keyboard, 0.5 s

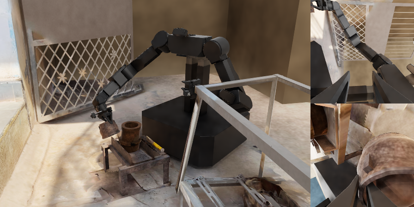R -293 755 1698, 53 72 -44, -55 69 47, 11. L 159 447 1527, -73 -6 68, 4 -100 -4, 37. Base. Camera 989, 0 34 94, 100 0 0

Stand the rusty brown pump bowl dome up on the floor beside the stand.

R> d20 f66 s15 i7 q1 j9 x11 L> w1
